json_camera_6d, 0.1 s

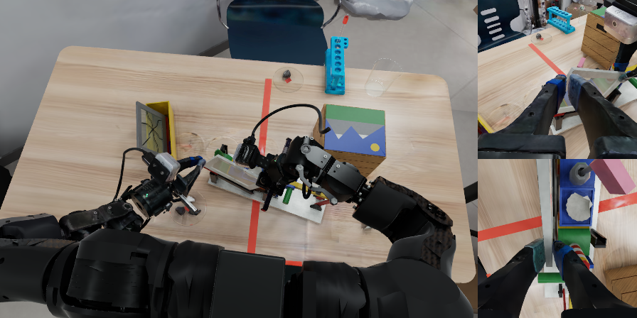R 55 50 777, -29 27 92, 35 -87 36, 6. L -80 5 711, 69 -55 47, 71 65 -27, 3. Camera 863, 0 -39 -92
{"right": {"position": [0.055, 0.050, 0.777], "rotation": [-0.892, -0.424, -0.157, 0.348, -0.866, 0.359], "gripper": 0.006}, "left": {"position": [-0.080, 0.005, 0.711], "rotation": [0.158, -0.524, -0.837, 0.709, 0.650, -0.273], "gripper": 0.003}}

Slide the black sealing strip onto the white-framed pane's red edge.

{"right": {"position": [0.055, 0.050, 0.777], "rotation": [-0.892, -0.424, -0.157, 0.348, -0.866, 0.359], "gripper": 0.000}, "left": {"position": [-0.052, -0.008, 0.711], "rotation": [0.158, -0.511, -0.845, 0.708, 0.655, -0.264], "gripper": 0.003}}
